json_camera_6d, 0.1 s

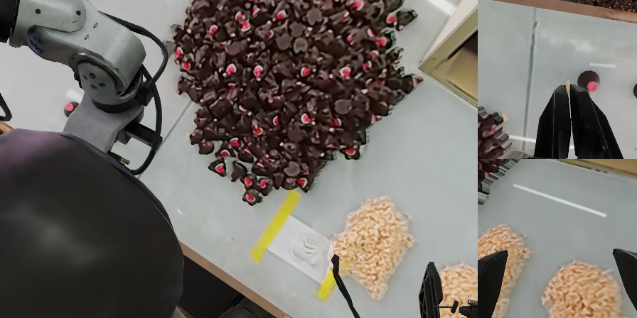R 246 129 594, 15 -68 71, 97 23 1, 82. L -140 -27 672, -13 39 91, -90 -44 6, 3. Camera 693, 0 -16 -99
{"right": {"position": [0.246, 0.129, 0.594], "rotation": [0.173, -0.692, -0.701, 0.973, 0.232, 0.011], "gripper": 0.082}, "left": {"position": [-0.140, -0.027, 0.672], "rotation": [-0.423, 0.810, -0.406, -0.897, -0.439, 0.058], "gripper": 0.003}}

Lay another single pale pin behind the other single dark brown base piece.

{"right": {"position": [0.246, 0.129, 0.594], "rotation": [0.173, -0.692, -0.701, 0.973, 0.231, 0.011], "gripper": 0.082}, "left": {"position": [-0.138, -0.029, 0.670], "rotation": [-0.426, 0.812, -0.398, -0.896, -0.441, 0.060], "gripper": 0.000}}
